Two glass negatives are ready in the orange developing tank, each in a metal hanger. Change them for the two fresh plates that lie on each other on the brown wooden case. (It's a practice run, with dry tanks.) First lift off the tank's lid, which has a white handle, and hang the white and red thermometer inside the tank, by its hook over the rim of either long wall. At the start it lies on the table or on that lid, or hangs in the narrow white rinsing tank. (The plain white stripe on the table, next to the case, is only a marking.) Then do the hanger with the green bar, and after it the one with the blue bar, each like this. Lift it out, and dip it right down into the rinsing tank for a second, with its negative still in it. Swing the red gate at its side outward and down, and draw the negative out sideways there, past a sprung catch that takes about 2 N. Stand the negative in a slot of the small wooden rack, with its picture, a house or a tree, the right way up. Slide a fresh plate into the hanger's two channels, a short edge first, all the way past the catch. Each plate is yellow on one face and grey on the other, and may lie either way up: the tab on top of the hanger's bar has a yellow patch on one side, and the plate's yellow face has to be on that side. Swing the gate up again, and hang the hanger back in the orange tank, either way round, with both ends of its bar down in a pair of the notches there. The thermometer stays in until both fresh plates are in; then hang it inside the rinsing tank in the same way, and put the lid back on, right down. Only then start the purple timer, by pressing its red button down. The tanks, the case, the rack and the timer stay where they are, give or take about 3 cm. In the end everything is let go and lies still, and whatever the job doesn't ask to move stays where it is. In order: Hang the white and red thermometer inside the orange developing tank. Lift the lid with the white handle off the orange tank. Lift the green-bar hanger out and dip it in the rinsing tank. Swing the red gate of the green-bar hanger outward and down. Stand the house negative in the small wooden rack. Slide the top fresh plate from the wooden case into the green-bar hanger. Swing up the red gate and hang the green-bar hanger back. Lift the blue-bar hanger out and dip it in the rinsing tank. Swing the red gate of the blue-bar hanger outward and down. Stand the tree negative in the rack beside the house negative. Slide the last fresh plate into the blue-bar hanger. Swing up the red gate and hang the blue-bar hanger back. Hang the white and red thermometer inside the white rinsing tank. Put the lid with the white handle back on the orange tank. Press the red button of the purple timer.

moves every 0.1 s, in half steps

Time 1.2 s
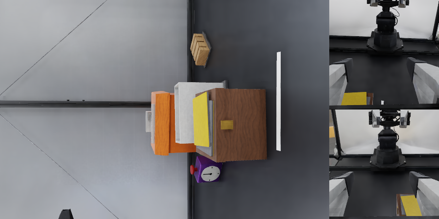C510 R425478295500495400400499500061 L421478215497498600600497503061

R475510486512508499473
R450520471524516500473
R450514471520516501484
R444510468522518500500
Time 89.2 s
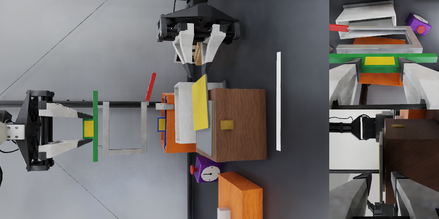C510 R398535265500502400496600502022 L382484241499600501499501400040

R500498476
R500500478
R501500486
R499500488
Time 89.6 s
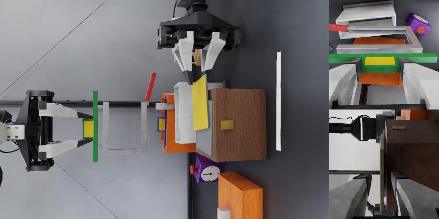C510 R399534262500502400496600502022 L382484241499600501499501400040

R499500486
R501500482
R501500482
R501500488
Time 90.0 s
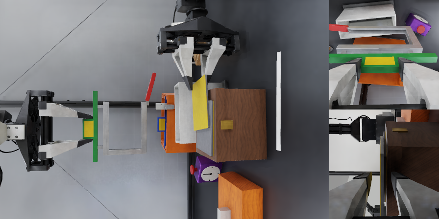C510 R399534259500502400496600502022 L382484241499600501499501400040

R500500494
hold
hold
hold
R498500498500500500479
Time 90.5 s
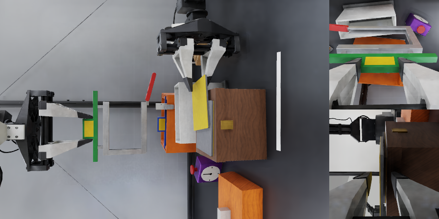C510 R399534259500502400496600502016 L382484241499600501499501400040

R500500498500498500479
R500498500500500500490
R498502500
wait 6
R497458514500500504498
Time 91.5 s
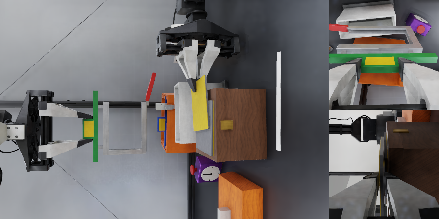C510 R399534258500502400497600502004 L382484241499600501499501400040

R496416528500500506498
R487402545498502522498
R482410555494504534498
R480430562495506542498
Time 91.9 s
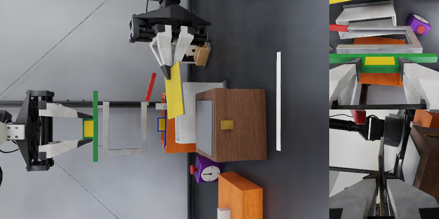C510 R397521266499503400482598503004 L382484241499600501499501400040

R480438562493504543498
R482446559493504543498
R482448559495504544498
R484448559495504544498
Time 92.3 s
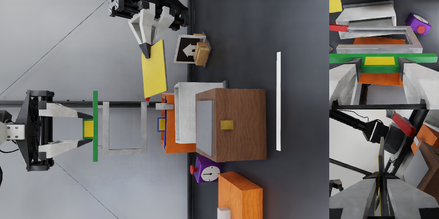C510 R393512276497500400455589501004 L382484241499600501499501400040

R484448559495504544498
R484452557495504542498
R484454553495504542498
R485460541495502542498
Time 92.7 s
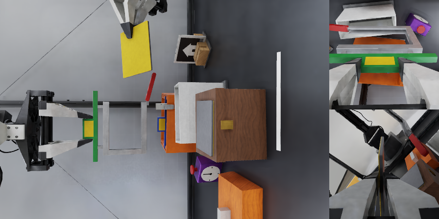C510 R391505284495497400435576501004 L382484241499600501499501400040

R484466531497502542498
R485474519495502542498
R485478509495504544498
R484482499495504542498
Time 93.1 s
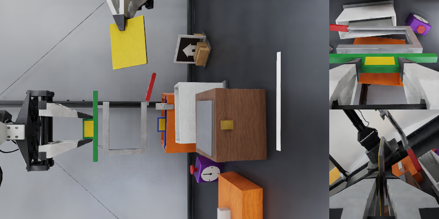C510 R388501288495495400415552502004 L382484241499600501499501400040

R481480491493504543498
R477478490493502543498
R475484488493504541498
R473486488493504541498
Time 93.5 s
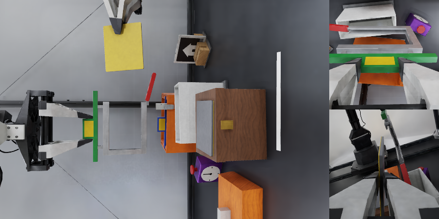C510 R386499287495491400404529502004 L382484241499600501499501400040

R475486486493504541498
R475486482493504541498
R475488480495504540498
R480496469496502526498
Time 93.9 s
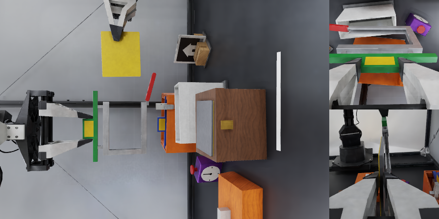C510 R382497284496488401400500504004 L382484241499600501499501400040

R486502465495502512498
R493504462496500504498
R498502466
R496502472496500500498
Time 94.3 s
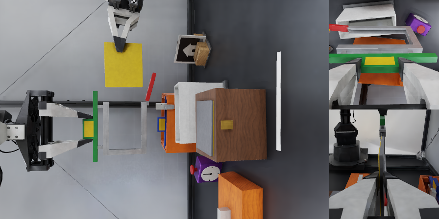C510 R381499279496488401400495504004 L382484241499600501499501400040

R494502476
R497500480496500500498
R494498478
R498498478496500502498
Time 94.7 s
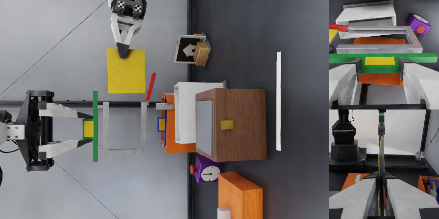C510 R381500276496487401400493505004 L382484241499600501499501400040

R497496482
R499494488
R499494492
R500494494
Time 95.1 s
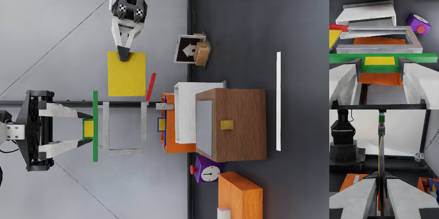C510 R381500275496487401400492505004 L382484241499600501499501400040

R498496494
R500494496
R500494498
hold
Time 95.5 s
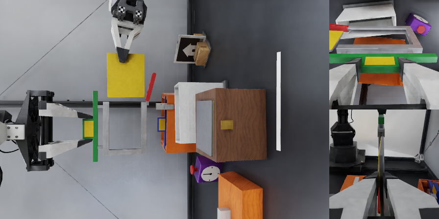C510 R380500274496486401400492505004 L382484241499600501499501400040

hold
hold
hold
hold
R500500498500498498498
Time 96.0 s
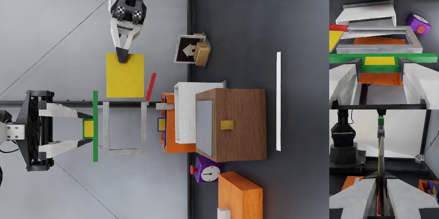C510 R380500274496486401400492505004 L382484241499600501499501400039

R504502496498496496498
R502504496
R504502498
R504502498
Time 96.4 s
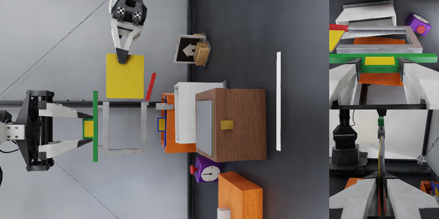C510 R380500274497485401400494504004 L382484241499600501499501400040

R502504500
R502504500
R504504500
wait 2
R502500498
R502502496
R501502492
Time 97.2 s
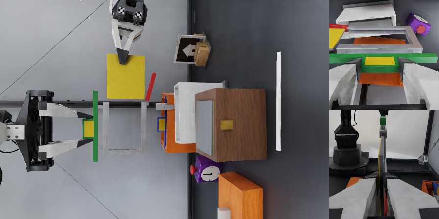C510 R381500273498485401400494503004 L382484241499600501499501400040

R497500490
R497500488
R497500488
R497500486
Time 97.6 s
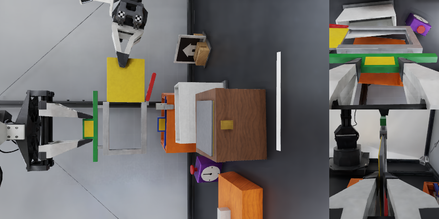C510 R381500271498485401400494503004 L382484241499600501499501400040

R497498484
R497498486
R499498486
R499500484
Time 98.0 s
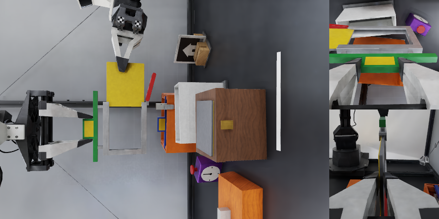C510 R381500270498485401400494503004 L382484241499600501499501400040

R499500484
R501498482
R499498482
R497498484
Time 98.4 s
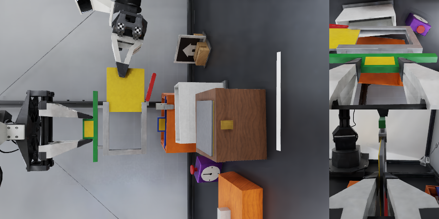C510 R381500267498485401400495503004 L382484241499600500499500400040

R499498484
R499498482
R499500484
R499500484
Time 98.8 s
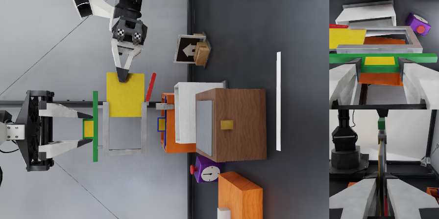C510 R381500264498485401400495503004 L382484241499600501499501400040

R499498482
R499500482
R499500484
R499498484
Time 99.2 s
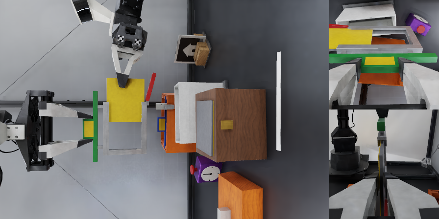C510 R381500262498485401400495503004 L382484241499600501499501400040

R499498484
R499500484
R499498482
R499498484
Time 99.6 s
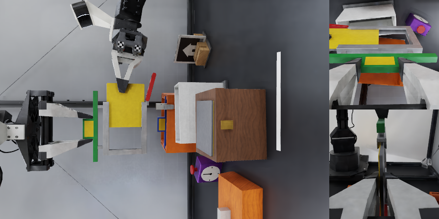C510 R380500259498485401400495503004 L382484241499600501499501400040

R499500484
R499500482
R499500484
R499498484
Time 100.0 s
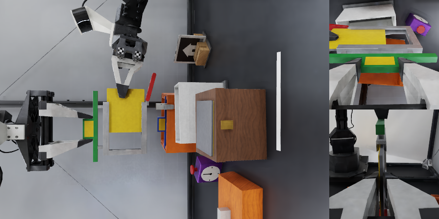C510 R380500256498485401400495503004 L382485241499600501499500400040

R501498482
R499500484
R499500484
R501500484
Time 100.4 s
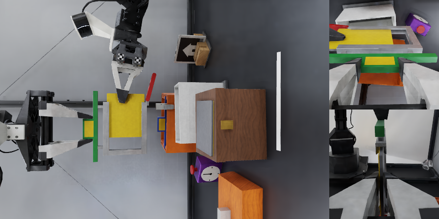C510 R380500253498485401400495503004 L382485241499600500499500400040

R499500484
R499500482
R499498482
R499498484
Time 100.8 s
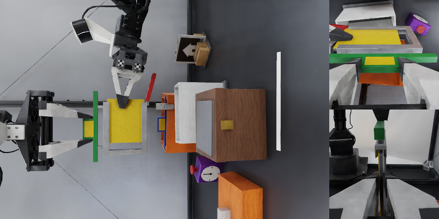C510 R380500251498485401400495503004 L382485241499600500499500400040

R499500484
R501500484
R499500484
R499498484
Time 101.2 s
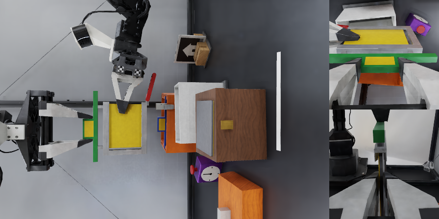C510 R380500248498484401400495503004 L382485241499600500499500400040

R499500482
R501500484
R499500490
R500498496
